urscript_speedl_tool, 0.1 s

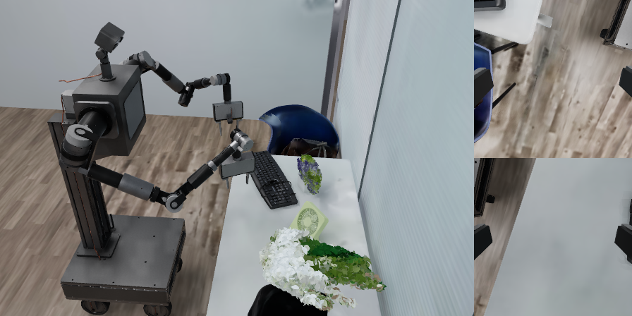R 2 1160 1493, 2 98 18, 96 -7 28, 82. L -42 1164 1945, 4 98 -18, -98 0 -21, 82. Base. Camera 1285, 0 56 83, 100 0 0

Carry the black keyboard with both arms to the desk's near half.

speedl(in_tool([0.000, 0.000, 0.000, 0.00, 0.00, 0.00]), a=5) # right
rq_move(0) # right
speedl(in_tool([0.000, 0.000, 0.000, 0.00, 0.00, 0.00]), a=5) # left
rq_move(0) # left
set_base([0.050, -0.004, 0.00])
